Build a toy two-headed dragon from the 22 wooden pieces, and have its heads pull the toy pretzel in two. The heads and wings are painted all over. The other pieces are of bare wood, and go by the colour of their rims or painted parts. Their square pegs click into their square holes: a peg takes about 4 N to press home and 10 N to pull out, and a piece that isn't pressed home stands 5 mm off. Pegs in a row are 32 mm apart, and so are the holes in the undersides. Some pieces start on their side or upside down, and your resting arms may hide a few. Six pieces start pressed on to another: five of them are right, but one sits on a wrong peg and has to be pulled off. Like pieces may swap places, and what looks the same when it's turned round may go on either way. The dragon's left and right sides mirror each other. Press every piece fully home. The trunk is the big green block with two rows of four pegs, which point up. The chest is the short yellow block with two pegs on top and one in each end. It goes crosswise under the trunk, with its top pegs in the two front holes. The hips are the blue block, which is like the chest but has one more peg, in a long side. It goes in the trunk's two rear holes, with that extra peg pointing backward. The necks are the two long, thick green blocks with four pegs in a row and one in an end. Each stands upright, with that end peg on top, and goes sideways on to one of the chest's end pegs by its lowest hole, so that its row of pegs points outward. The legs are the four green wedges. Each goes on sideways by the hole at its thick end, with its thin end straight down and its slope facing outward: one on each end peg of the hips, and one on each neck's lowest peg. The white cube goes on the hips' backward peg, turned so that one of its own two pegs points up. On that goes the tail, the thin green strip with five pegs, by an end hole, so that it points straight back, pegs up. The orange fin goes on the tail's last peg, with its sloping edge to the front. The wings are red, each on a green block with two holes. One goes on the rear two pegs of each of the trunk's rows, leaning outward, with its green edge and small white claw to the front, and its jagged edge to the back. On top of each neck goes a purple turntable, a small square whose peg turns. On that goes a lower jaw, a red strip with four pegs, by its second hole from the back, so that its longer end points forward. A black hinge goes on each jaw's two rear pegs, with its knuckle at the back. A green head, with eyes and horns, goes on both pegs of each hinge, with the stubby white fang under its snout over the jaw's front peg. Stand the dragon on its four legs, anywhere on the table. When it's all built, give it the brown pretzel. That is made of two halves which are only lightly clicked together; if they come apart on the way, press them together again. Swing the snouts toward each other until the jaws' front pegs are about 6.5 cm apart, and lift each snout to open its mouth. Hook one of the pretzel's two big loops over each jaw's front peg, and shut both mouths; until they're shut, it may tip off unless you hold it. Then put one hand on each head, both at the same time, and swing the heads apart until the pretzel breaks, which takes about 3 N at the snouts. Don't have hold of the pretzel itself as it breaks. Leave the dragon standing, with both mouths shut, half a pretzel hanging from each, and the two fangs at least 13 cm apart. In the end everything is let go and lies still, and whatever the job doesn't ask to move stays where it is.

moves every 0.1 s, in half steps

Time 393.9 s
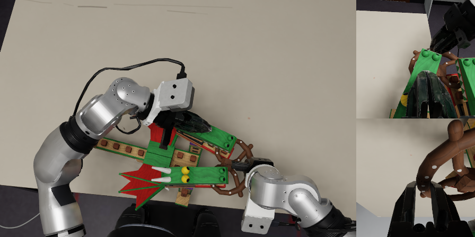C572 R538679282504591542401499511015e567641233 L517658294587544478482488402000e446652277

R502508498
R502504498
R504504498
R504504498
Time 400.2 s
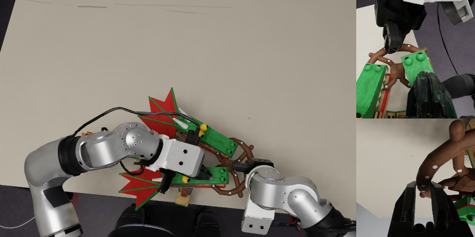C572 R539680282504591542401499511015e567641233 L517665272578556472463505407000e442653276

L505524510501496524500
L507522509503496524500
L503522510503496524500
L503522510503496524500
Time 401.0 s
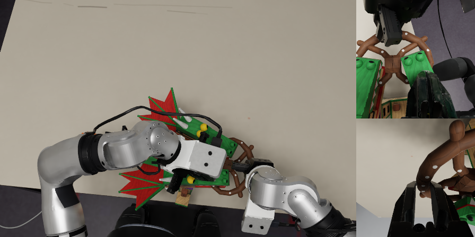C572 R539680282504591542401499511015e567641233 L518670272564571472462497407000e450647276

L499504510
L499504510
L499504508
L499502506
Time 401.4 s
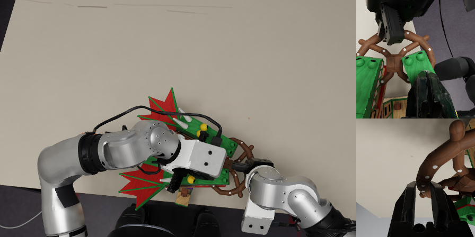C572 R539680282504591542401499511015e567641233 L518670272564572473463498407000e450647276

L498502504
L498502504
hold
hold
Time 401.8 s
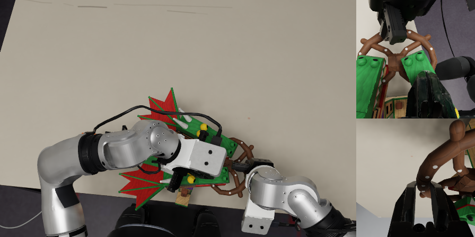C572 R539680282504591542401499511015e567641233 L518670273564572474464498407000e450647276

hold
hold
R500500500498500500519
R500500500498500500519
R500500500498500500516
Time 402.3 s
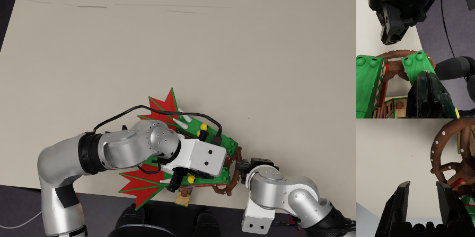C572 R539680282504591542401499512032e567641233 L518670273564572474464498407000e450647276

hold
hold
hold
hold
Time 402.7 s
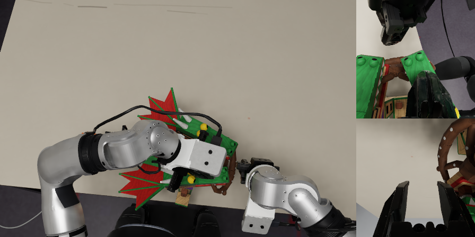C572 R539680282504591542401499512033e567641233 L518670273564572474464498407000e450647276

R500494498 L498496500
R500488496 L496492500
R497472490500502504500 L492478503
R496460484 L490466503498502498500
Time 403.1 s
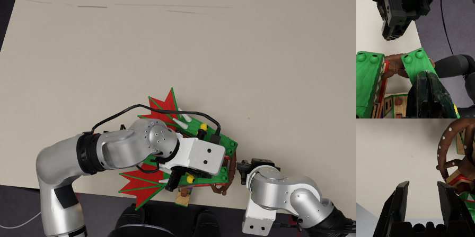C572 R539677281504591541401499512033e567641233 L517669273563573474464497407000e449646276

R493458487496512519500 L485454506495504492500
R489462491491520529500 L479452506491506489500
R486470501485530544500 L473454507488506485514
R483474506483536550500 L470456503486508483507
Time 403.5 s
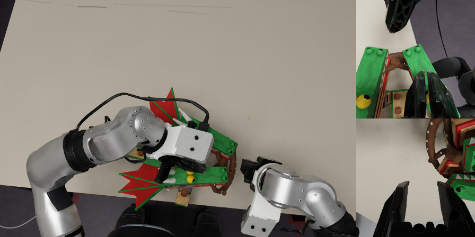C572 R537671280492593536405483524033e567640232 L512663275566569468463492407006e446644274

R481478510480540554500 L470456503486506481510
R481482508476542555500 L470456501484506480500
R481484510474542553505 L468456501486504479512
R481484510471542551505 L468458499486502479508
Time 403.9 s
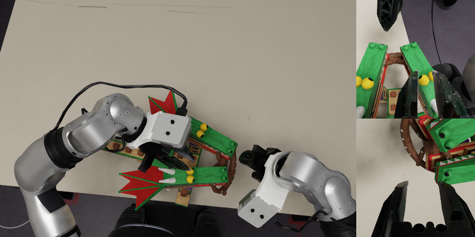C572 R534668281471592527423461550036e567640232 L506657277571560463463487408017e441645273

R479484510469542550505 L468458497487498477513
R479484510469544548500 L467460493487496477509
R479486510469544546500 L467464491489494477513
R479486512466546544500 L469468489492494479509
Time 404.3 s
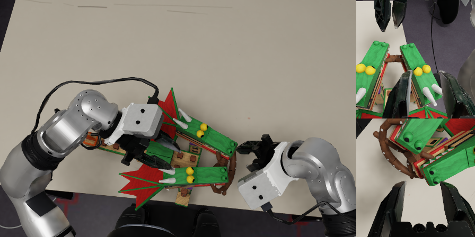C572 R531666283453586521450455574039e567641233 L500652278579549464468484407033e434647270

R477486513466548542505 L470476487494490479514
R477486514464550538505 L470480487496486478510
R475488515465552534500 L474492483500484478506
R473488515465552532500 L476498480504482477500
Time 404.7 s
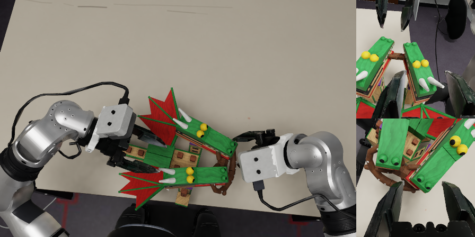C572 R528665285442579519481463591044e567641234 L494651278587541472477483404044e426651266

R474490517465552530500 L481508476508480479500
R474492519465554528500 L483514476512480481500
R474494521468554524500 L489524473514482482500
R474494521470554519500 L493530473516482482500
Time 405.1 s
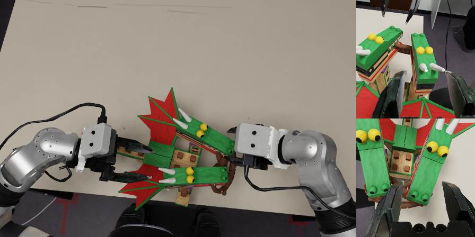C572 R523663289436572525521485597044e566639236 L489659276593535491495488401044e416654253

R476496517477546514500 L499526474516486484500
R479496514481538512500 L506518477518488484500
R481500514487532511500 L512514481517492486500
R478500516489530509500 L512520485513490487500
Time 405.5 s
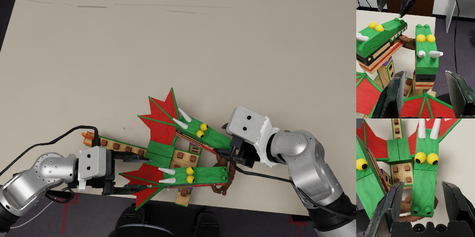C572 R520664292437571531541497591044e565638238 L488664274595532502503496400044e413651242

R481502514495520507500 L517512488509496489500
R483504508498508502500 L519506494505498493500
R492500505 L516496496501500494500
R494498503 L508498499
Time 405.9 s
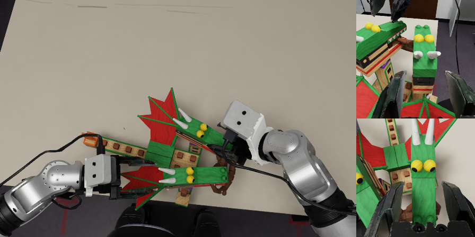C572 R518665293438571534549502587044e564638240 L490667273596528505506499400044e413651241

R496496500 L504494500
R498496500 L504494500
R498496500 L504494498
R498496500 L504492498
